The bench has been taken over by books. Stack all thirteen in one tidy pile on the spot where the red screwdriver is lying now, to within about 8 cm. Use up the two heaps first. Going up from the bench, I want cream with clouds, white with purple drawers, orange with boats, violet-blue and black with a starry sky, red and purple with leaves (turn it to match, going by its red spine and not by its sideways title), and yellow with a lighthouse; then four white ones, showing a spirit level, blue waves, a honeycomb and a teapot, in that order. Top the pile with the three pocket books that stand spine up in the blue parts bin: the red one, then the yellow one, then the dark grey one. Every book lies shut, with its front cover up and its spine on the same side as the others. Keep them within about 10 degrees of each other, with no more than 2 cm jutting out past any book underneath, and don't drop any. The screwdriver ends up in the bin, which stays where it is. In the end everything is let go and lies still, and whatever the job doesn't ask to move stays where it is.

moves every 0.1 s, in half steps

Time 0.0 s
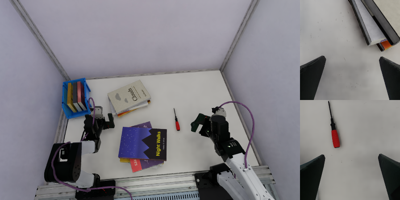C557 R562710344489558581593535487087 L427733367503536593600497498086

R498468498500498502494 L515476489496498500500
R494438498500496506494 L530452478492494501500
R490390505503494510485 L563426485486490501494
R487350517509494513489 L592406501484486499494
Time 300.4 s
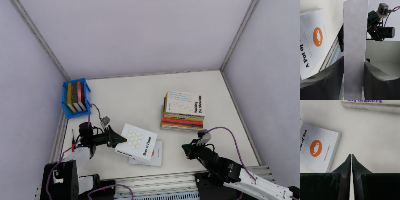C557 R540719322456542579585548522000 L466711322595514528516401494024

R545472515496480496500 L547412540496494496490
R538476503498472498500 L549406550500488496490
R534480498502468500500 L552408556502484496490
R532482500504466502500 L556410558502482494490
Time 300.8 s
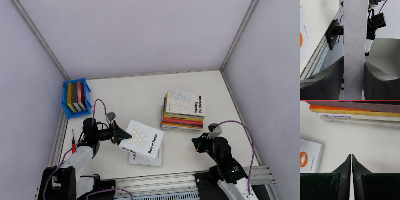C557 R555719329463545582588546514000 L474701324597511523512401497024

R524482500506462504500 L559408564507480492490
R518484503506460504500 L561408567509480491490
R492480495508458505500 L567412573509478491490
R473468492514462505500 L570416579509476489490
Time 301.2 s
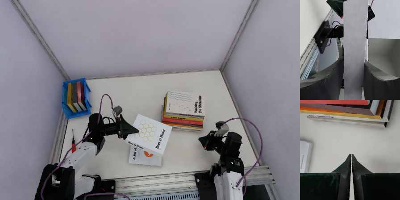C557 R562722331459549577586548515000 L483691327597509521509400498024

R464458493520466503500 L570420581509474489490
R472458498518478501500 L572424587511472489490
R480462501514484503500 L574424592515470489490
R484466501512488503500 L576424592517470489490
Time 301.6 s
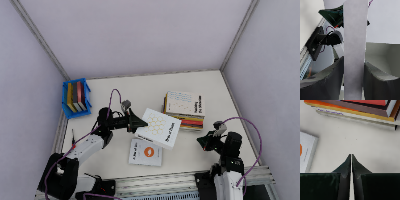C557 R560720330452545575584548525000 L495687333598508521508400500024

R488470501510490503500 L575426596517468489490
R494480502506494500500 L575428598517468491490
R496492500 L573430598517468491490
L573432600516468495490
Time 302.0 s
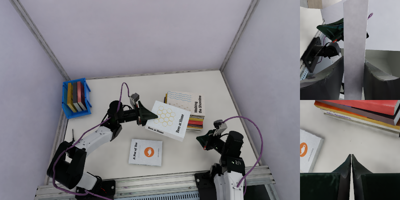C557 R558716330449541575583547531000 L506683342597507523508400498024

L571438599514466497490
R502504500 L571442599512468501490
R502504500 L569446601512466503490
R502504500 L567450601512468505490
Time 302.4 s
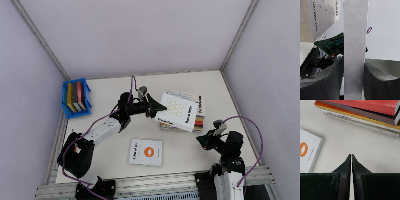C557 R558716330449541575583547531000 L517681352596511527511401499024

R502504500 L561452595514468505490
R502504500 L546454580514470503490
R502504500 L537460569514472503490
R502504500 L530460562514474503490
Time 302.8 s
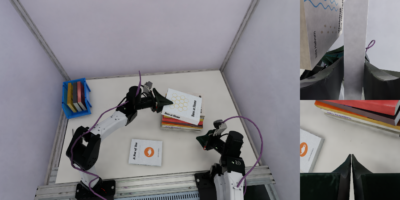C557 R558716330449541575583547531000 L524682359594517531517402502024

L530458560516474501490
L528456556518476499490
L524452550520476497490
L523448548520478495490
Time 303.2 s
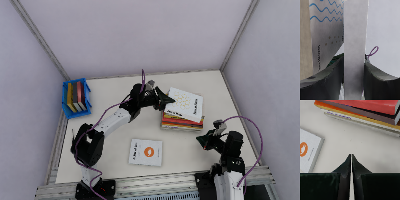C557 R558716330449542575583547531000 L527684363592521532521402504024

L521450546520478495490
L521452548518478495490
L521454548518478497490
L517456545516478497490
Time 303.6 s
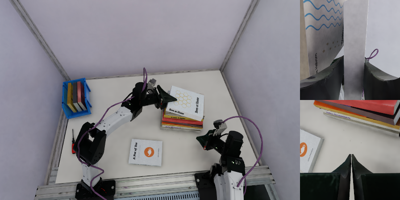C557 R558717330449542575583547530000 L529684365592521533521402503024

L513456541516478497490
L509456537516478495490
L508458535516478495490
L508458535516478495490
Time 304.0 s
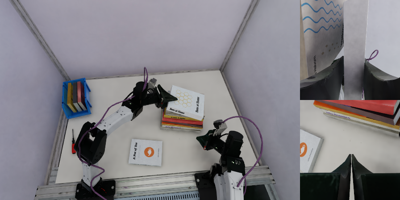C557 R558717330449542575583547530000 L530684365592521533522402503024

L508458535516478495490
L506458532516480495490
L502460530514482495490
L498466524512486495490
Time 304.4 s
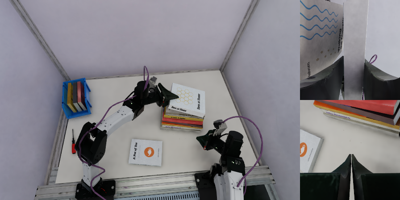C557 R558717330449542575583547530000 L531682368590520539522402501024

L497476518510490497490
L497482510508494497490
L498482504506498496490
L500482500506500496490
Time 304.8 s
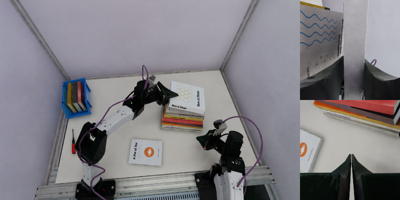C557 R558717330449542575583547530000 L531681370588519543522402500024

L500484498
L500488496
L500490496
L498492496
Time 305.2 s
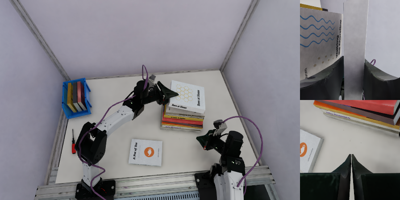C557 R558717330449542575583547530000 L531680370588518544521402498024

L498494496
L498494496
L498494496
L498494496
L498494496
L498494496
L498494496
L500496496
L500494496
L498494496
L500508496
L500520494
L500530494
L500540494
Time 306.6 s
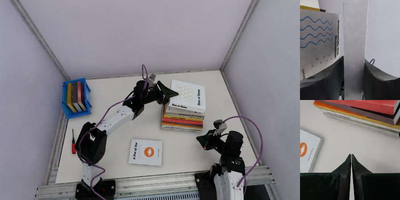C557 R558717330449542575583547530000 L531679370589516544520402496024

L500554494
L500562494494502504490
L500556494494502504490
L502552496494502504490
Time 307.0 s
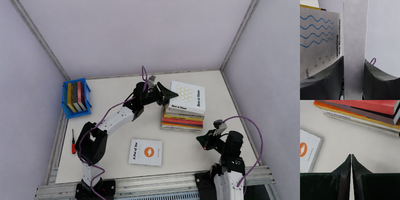C557 R558717330449542575583547530000 L531680370589515543519402495024

L502550498494500504523
L500552498492500505523
L500554500492500505522
L500564498487500509500
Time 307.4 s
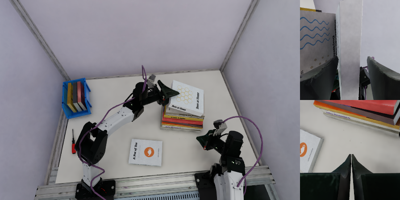C557 R558717330449542575583547530000 L531679369590511543516402492046

L500564500485498509500
L500558500487498509500
L502544502489498507500
L504534504495498518516
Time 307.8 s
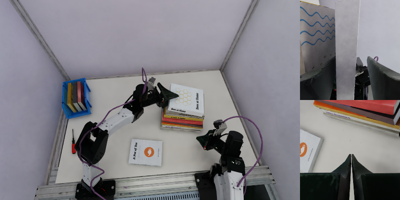C557 R558717330449542575583547530000 L530683368589514543518402495048

L504528506498496530516
L504526506501494542511
L501514510506494549500
L497510510508494553500
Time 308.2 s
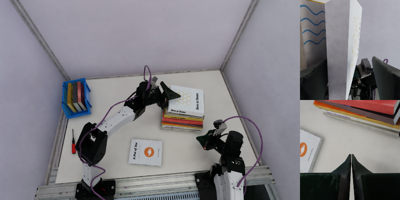C557 R558717330449542575583547530000 L532685368586527543533406494062

L493518510506496555500
L489526507504496558500
L485538509502498560500
L469546508498496550500
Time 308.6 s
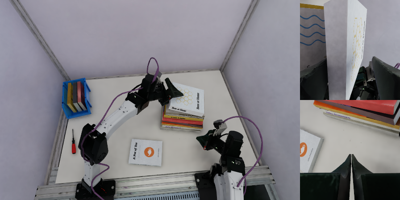C557 R558717330449542575583547530000 L533682369579541545551414489062

L455546507495498536500
L445542506496496526500
L441526510497496518500
L439518512499496512500
